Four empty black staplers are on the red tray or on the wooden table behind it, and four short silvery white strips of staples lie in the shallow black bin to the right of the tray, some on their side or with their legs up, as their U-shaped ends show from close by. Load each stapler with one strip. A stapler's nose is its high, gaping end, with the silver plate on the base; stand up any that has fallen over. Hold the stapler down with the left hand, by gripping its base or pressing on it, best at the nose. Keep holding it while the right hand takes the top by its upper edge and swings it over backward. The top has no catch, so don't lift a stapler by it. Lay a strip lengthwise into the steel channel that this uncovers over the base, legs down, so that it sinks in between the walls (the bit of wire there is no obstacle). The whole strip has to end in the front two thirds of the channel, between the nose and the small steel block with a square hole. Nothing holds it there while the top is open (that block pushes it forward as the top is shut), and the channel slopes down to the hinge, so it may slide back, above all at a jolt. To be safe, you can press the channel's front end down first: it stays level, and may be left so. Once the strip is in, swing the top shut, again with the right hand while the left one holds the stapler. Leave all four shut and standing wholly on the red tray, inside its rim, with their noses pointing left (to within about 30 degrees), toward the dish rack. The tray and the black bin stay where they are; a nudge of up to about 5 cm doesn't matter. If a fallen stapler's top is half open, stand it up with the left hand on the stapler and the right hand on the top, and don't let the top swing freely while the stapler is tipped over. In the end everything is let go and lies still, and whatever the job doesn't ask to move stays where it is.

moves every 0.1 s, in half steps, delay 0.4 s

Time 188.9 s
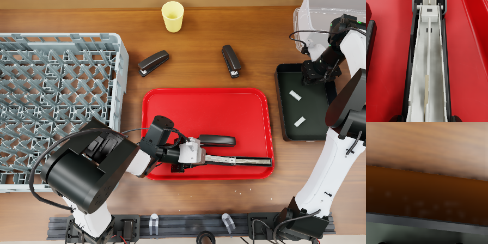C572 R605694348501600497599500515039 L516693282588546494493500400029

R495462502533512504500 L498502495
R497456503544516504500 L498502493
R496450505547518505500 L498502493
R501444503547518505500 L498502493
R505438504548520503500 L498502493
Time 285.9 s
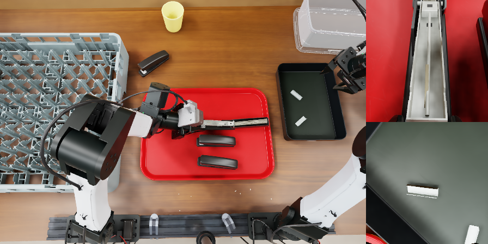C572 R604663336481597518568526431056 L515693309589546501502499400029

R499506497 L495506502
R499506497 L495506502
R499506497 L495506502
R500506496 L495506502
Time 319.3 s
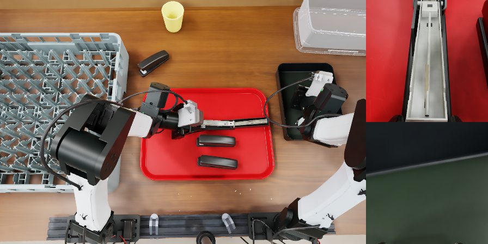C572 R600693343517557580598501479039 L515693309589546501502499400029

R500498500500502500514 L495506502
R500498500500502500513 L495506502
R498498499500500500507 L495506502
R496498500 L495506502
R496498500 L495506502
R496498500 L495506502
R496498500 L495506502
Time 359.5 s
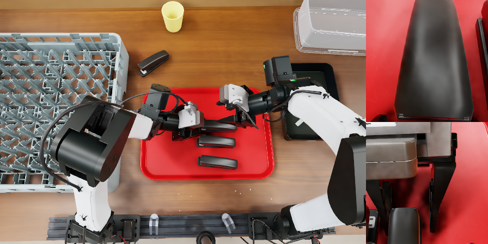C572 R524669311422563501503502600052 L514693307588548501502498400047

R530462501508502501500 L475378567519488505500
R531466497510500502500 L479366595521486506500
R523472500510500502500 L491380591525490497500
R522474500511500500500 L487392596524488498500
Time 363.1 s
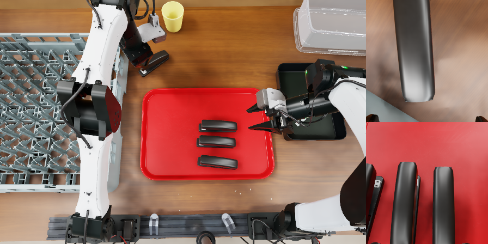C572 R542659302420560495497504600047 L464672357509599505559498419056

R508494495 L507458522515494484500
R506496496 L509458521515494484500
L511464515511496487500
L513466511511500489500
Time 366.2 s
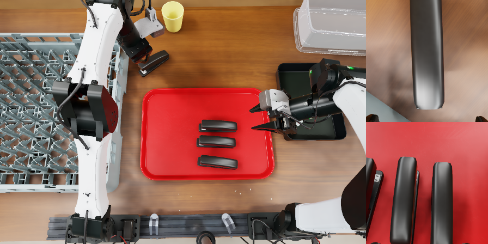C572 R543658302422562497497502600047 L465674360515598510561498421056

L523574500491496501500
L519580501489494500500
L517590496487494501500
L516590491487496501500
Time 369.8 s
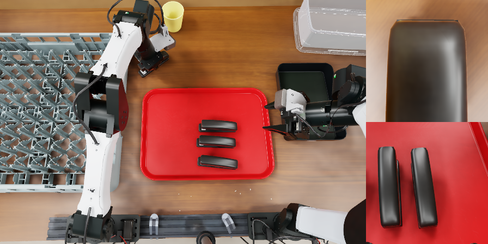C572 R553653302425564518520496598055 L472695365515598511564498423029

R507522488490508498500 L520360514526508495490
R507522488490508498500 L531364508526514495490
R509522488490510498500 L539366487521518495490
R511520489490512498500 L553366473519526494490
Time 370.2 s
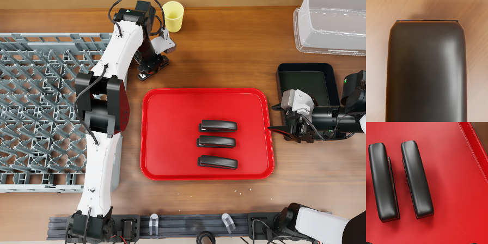C572 R555653302427564523528498596055 L473691359513599502563493422029

R507522488490510498500 L544378485521520495490
R507522488488510498500 L547392477517520494490
R509522488488510498500 L552410470515522493490
R512522490491512496500 L561414463515524495490
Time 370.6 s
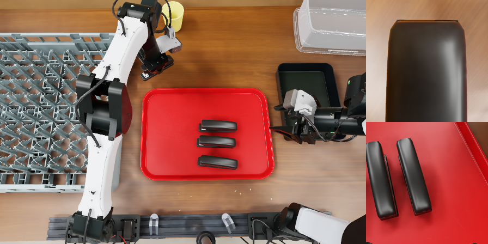C572 R556653302428565525531498595055 L479684356514599502557494418029

R513524488491512496500 L572414457515526493490
R511522487490512498500 L578412459518526492490
R511522487488512498500 L572414463519526490490
R511522489488512498500 L568424466516524491490
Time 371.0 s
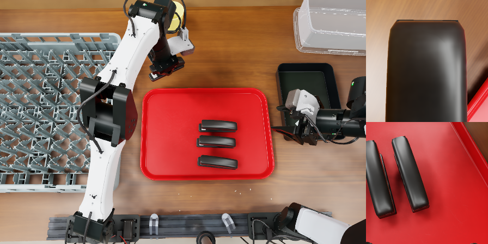C572 R558653302430565528535498593055 L488680349514599500548493413029

R512524490490512498500 L567434463514524490490
R513524488490512498500 L566442461514524490490
R513524488490512498500 L564454460512524490490
R512522490490512498500 L564460462512524490490
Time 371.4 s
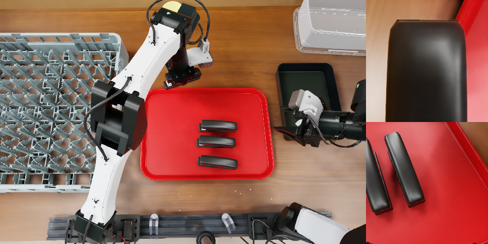C572 R560652301432566532541498591055 L502678340513599497535493407029

R511522489490512498500 L557464468512522490490
R511524489487512499500 L557474474513522488490
R513524488487514499500 L556484483516522487490
R512524490490512498500 L547482488514520486490
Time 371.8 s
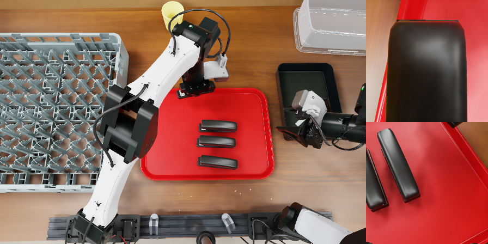C572 R562652301434566535545498589055 L511682332512599494525491403029

R511522489490514498500 L540486490511520487490
R511522489490512498500 L537488497511520487490
R511524489487512499500 L532490499511518487490
R512524490487514499500 L528492504511514487490
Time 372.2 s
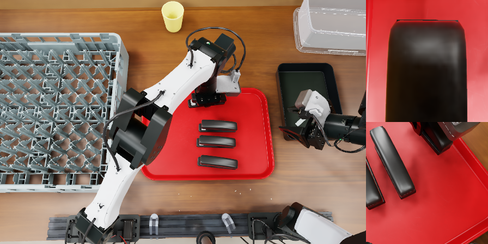C572 R564652301436567538550498587055 L519689326512599494514492401029

R512524490489514500500 L525494507509512486490
R511524489490512498500 L520486510509510488490
R511524489490512498500 L513486505505508491490
R512524490487514499500 L510490502503506493490
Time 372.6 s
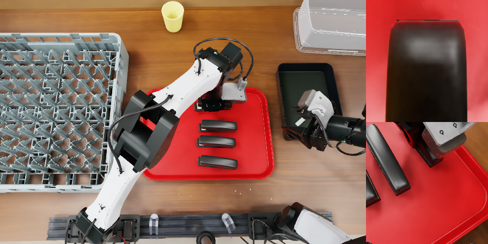C572 R565652301439568541554498584055 L523693325514599497507496400029

R514524490487516499500 L508494501503504493490
R514526490487514499500 L506498500502504494490
R512526492487514499500 L503500497
R512526492487514499500 L503502497
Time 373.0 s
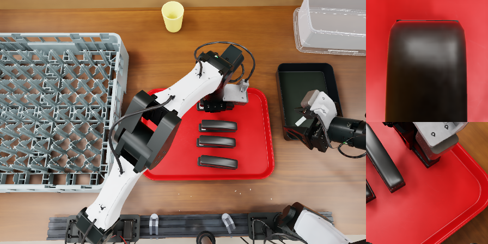C572 R567652301441568544558498581055 L525694326517599499504499400029

R512526492487514499500 L501508496
R514526490489514500500 L501514496
R510526491489512500500 L501514496
R505526491489508500500 L501514496
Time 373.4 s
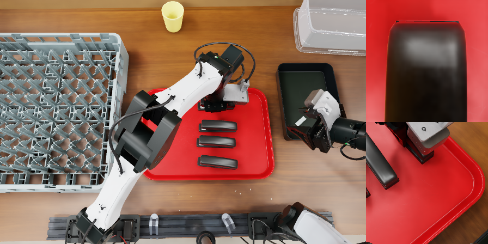C572 R569651301445569546563498578055 L526694327518598500504499400029

R501526492489506500500 L501514496
R501526492491504501500 L501514496
R499526491491504501500 L501514496
R499526491491504501500 L501514496
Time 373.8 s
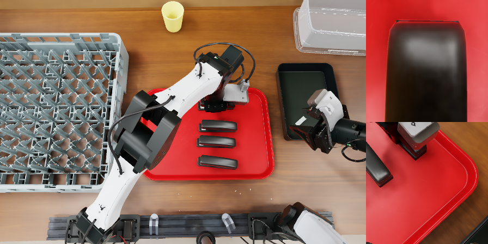C572 R571652301447570548566499575055 L526694327518598500504500400029

R501520492491502501500 L501514496
R500512496 L501514496
R501508498 L501514496
R499506497 L500514496
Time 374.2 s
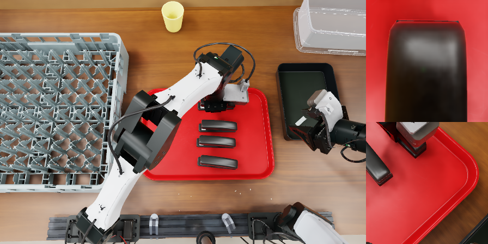C572 R571653300447571548567500574055 L526694327518598501504500400029

R498506499 L501514496
R498504499 L500514496
L501514496
L501514496
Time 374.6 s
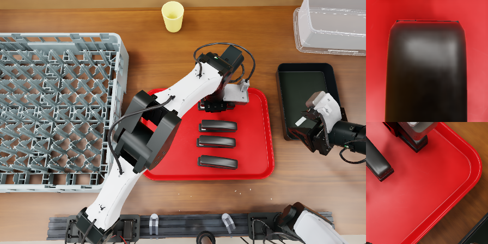C572 R571654300448572547568501574055 L526694327518598501504500400029

L500514496
L500514496
L501506498
L500500500
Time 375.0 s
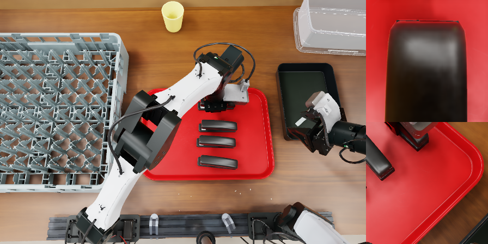C572 R571655300448572546568502573055 L526694327519598501504500400029

L499500502499504497514
L501500503499504497513
L502500501499504497511
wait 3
R475512510499488502500
R448522519498478506500
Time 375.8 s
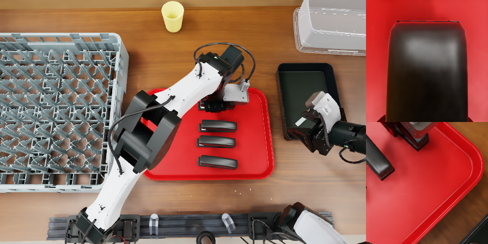C572 R571655300448572546568502573055 L526694327519598501504500400040

R440526522496474505500
R435528525497474507500 L493474502500498496500
R432528532499472508500 L484448503501496492500
R425530536499470508500 L477424504504496491500
R446516524499480508500 L478424509505496491500
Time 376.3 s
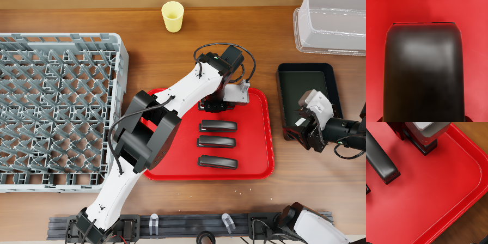C572 R564658303442572539559504581055 L526694327519598500502500400040

R453506529503482508500 L482396513508496478500
R450502541508480507500 L489372511512496464500
R453500540508482507500 L495374513512496462500
R447500544508480507500 L481374510512494457500
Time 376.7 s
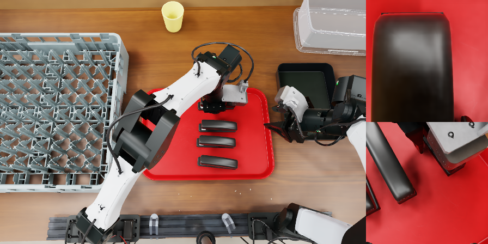C572 R554665306436571527546508588055 L523693325520598496503495400040

R442498553510476508500 L463386501506494457500
R451494545510480508500 L463408495502494467500
R451498544510480508500 L456424498504496461505
R446498548514476509500 L446442490506498457505
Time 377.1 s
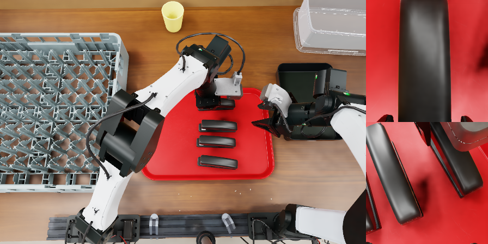C572 R548668310432570521538509592055 L521682326533594498505496400040

R451496544514478508500 L452448486503500463500
R446498542512476509500 L457466490506502457500
R442498546514474509500 L467482490510506450500
R453496540514478509500 L479480483508506462500
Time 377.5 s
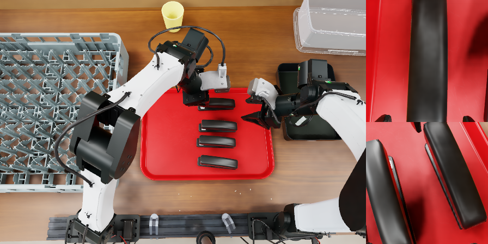C572 R539672316428568513526509596055 L511679325550587495509490401044

R458496531512480509500 L489484489510506463500
R463492531512482507500 L504484501514504463500
R459492529512482509500 L504496495512504464500
R469492520510486508500 L500490496505502474500
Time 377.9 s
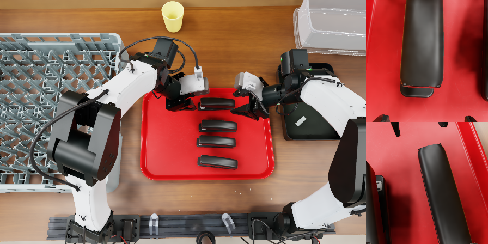C572 R533674321426567506516508598055 L504683323563577494508486401044

R474490518508488507500 L501496496504502478500
R476488519508488507500 L504500500506500479500
R474490518508488507500 L500504500504500478500
R475492516508490507500 L499504497501500481500
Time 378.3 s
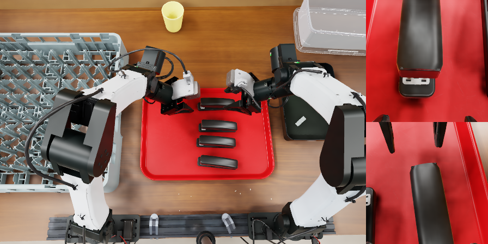C572 R529676324425566503509506599055 L505685324575567497504491400044

R477490515508490507500 L500498500502498484500
R482488513509492505500 L500490500502498488500
R481488512509492505500 L500484504506500485500
R479490511506490507500 L502482511510500480500
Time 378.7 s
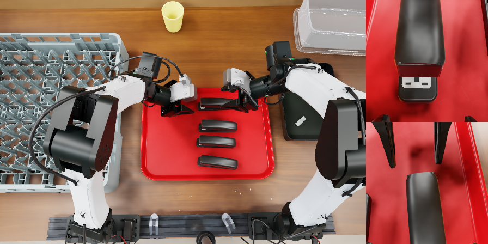C572 R527677325424565500505505600055 L505689324580559498503493400044

R476490512506488507500 L502484511510500478500
R481490512506490507500 L501484503504498484500
R485488511506494507500 L499482497500498489500
R488486510506496507500 L498480499500498494500
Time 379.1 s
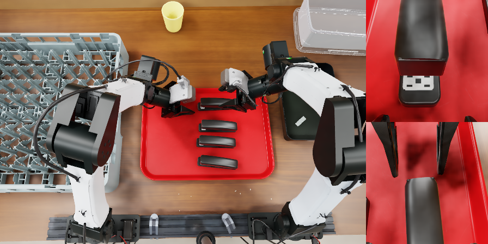C572 R525677325424564499502504600055 L506690326584554500502497400044

R488486510507496505500 L496480500
R488486510507496505500 L496482500
R488486510507496505500 L496482500
R490490509505496504500 L497482503
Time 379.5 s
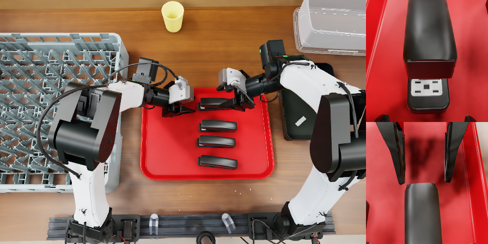C572 R524677326423564497500504600055 L507690326587549500501499400044

R493494506 L498480506
R497498503 L500480506
L500480504
L500482504
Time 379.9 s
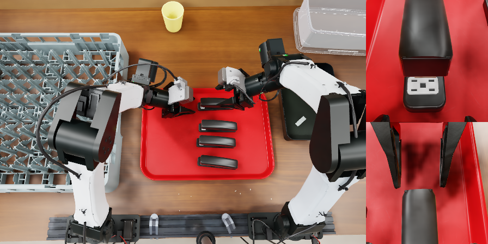C572 R523676327422563498499502600055 L506690325587549500501498400044

L501488503
L501496503
hold
hold
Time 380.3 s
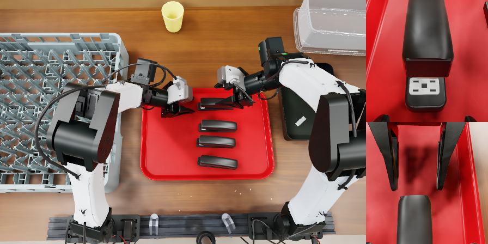C572 R523676327422562498498501600055 L506688326588548501502499400044

hold
R488522491496498499500 L510510495497500501500
R480542486494496500500 L518516492
R479546481492496499500 L519520488
R482548480492498499500 L523526485492502503500
R486544482494500500500 L525530486492502503500
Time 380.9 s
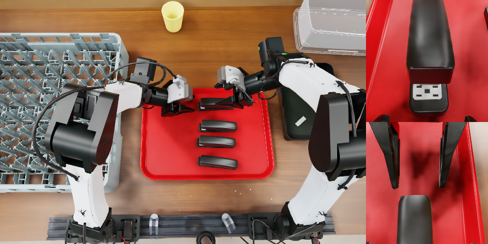C572 R523676327422562497498502600055 L507688326588547502502500400044

R488544481492500499500 L523532490494500504500
R495534479490502498500 L514534490493500506500
R496526483492502499500 L514542486489500507500
R495524490496502499500 L517546489491500507500
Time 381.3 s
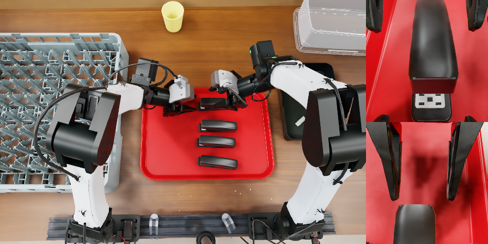C572 R518682327422562495494501600055 L509687327589546503502502400044

R495526490 L519550488491500507500
R497526486494502498500 L517550489491498507500
R501522485494504500500 L515548493491498507500
R504518484492504499500 L515546495491496507500
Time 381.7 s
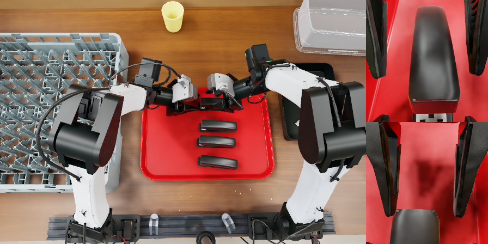C572 R517684327422562495493500600055 L511687327589545503502502400044

R505516482492504499500 L515546495493496508500
R504514484492502499500 L511544493493496508500
R504514484492502499500 L506544489490498509500
R504510489494502498500 L502544488490498509500
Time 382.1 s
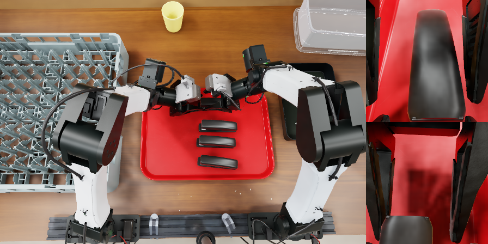C572 R516686327422562495493499600055 L514688327589544504503503400044

R504508491 L504542489491500507500
R502506494 L505542487491500507500
L505540487491500507500
L504532491493500506500
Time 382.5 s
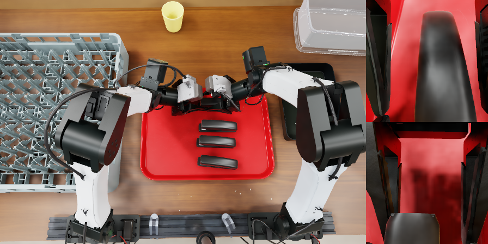C572 R516687326422562495494501600055 L514688328589545505504503400044

L501518496
L498510499
L500506500
L500506500
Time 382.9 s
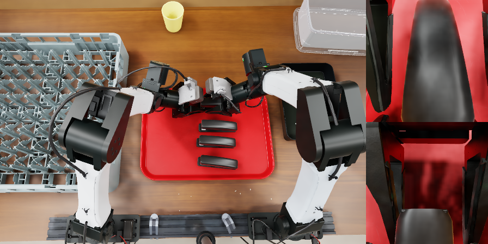C572 R516688325422562494494503600056 L515693326588547503504500400044

L500506500
L500506500
L500504500
L499504502
L500504500
L499504502
L500504500
L500504500
R500498500500500500468 L499504502499500502460
R500498500500500500468 L500504500499500502460
R500498500500500500485 L497502503501500503472
L496502505501498503472
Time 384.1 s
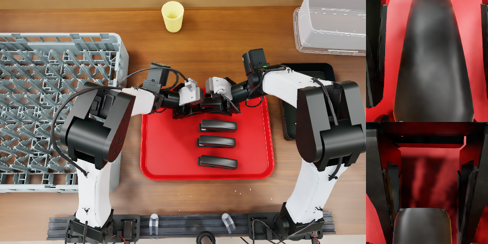C572 R516688325422563494494502600056 L515693326588547503504499400044

L496502505501498503472
L497502503
L497502503
L497502503
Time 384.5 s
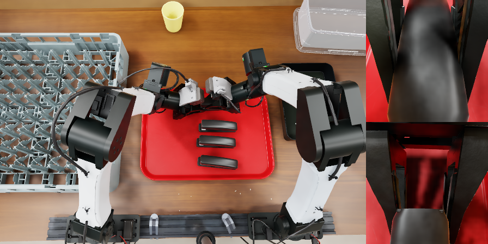C572 R516688325422563495495502600026 L515693326588547502503499400029

L497502503
L499502504
L499502504
L497502503
L497502503
L499502504
L499502504
L497502503
L497502503
L497502503
L499502504
R502482501 L499502504
R504468501 L497502503
R507454503 L497502503
R509440504 L497502503
R515434506 L496502505
R516432508506500502500 L496502505
R522434510506500500500 L496502505
R528434511508500497500 L498502506
R534436513510500497500 L496502505
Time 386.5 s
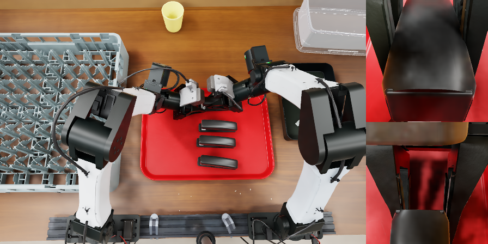C572 R519683325424565493495505600027 L516693325588547501502499400029

R536436513510500497500 L495502507
R540440517512500496500 L493502508
R546444520511500493500 L492502510
R554450521511502493500 L492502510
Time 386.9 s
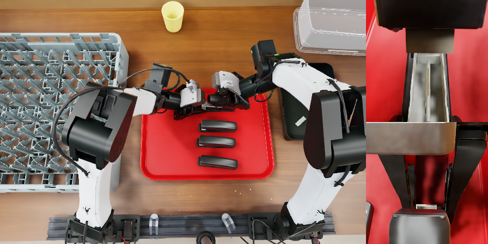C572 R523679324427568491494506600027 L516693325588547501501499400029

R560454523512504492509 L492502510
R562462523512506492500 L492502510
R566468523511506487500 L492502510
R566478523511504487500 L493502508
